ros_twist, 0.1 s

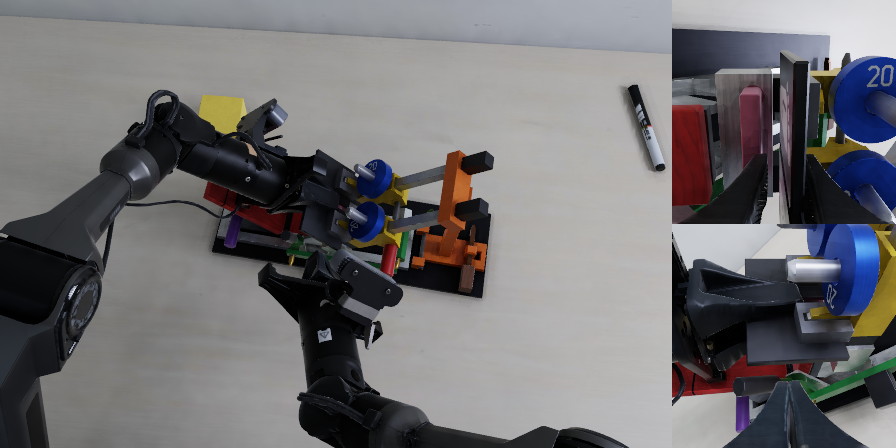R 306 40 134, 86 21 -47, -15 -77 -63, 0. L 399 44 114, 2 -77 -64, -4 -64 77, 19. Camera -1 -14 951, 40 4 -91, 10 -99 0

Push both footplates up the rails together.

right_twist: {linear: {x: 0.000, y: 0.000, z: 0.000}, angular: {x: 0.00, y: 0.00, z: 0.00}}
right_gripper: {position: 0.000}
left_twist: {linear: {x: 0.002, y: -0.018, z: -0.013}, angular: {x: 0.00, y: 0.00, z: 0.00}}
left_gripper: {position: 0.019}
